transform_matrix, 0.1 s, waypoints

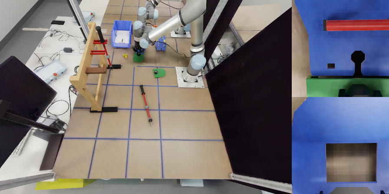R 483 -142 32, 1 0 -100, -99 12 -1, 67. L 509 99 39, 0 -1 -100, -99 12 0, 30. Camera 453 1085 914, -2 -47 -88, -100 -1 3
right matrix: -0.117 -0.993 0.006 0.483 -0.993 0.117 0.001 -0.142 -0.002 -0.006 -1.000 0.032; gripper: 0.067
left matrix: -0.123 -0.992 -0.003 0.509 -0.992 0.123 -0.008 0.099 0.008 0.002 -1.000 0.039; gripper: 0.030

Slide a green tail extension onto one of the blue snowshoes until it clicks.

right matrix: -0.120 -0.993 0.002 0.482 -0.993 0.120 0.000 -0.143 0.000 -0.002 -1.000 0.032; gripper: 0.028
left matrix: -0.119 -0.993 -0.004 0.507 -0.993 0.119 -0.006 0.080 0.007 0.003 -1.000 0.039; gripper: 0.000
